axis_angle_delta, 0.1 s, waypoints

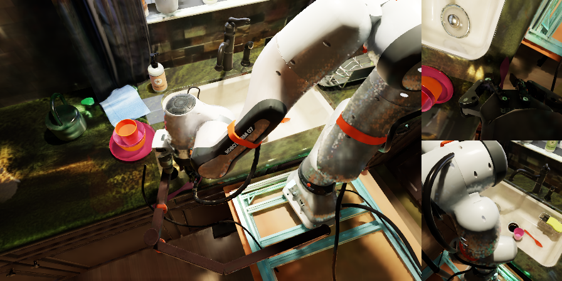R 114 424 64, -4 6 -100, -92 -40 1, 51. Camera -244 431 825, 52 -13 -84, -25 -97 0

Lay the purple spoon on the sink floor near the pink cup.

position: -1.3 0.0 0.0; rotation: 0.60 -0.03 -0.80 3.5; gripper: 5.0
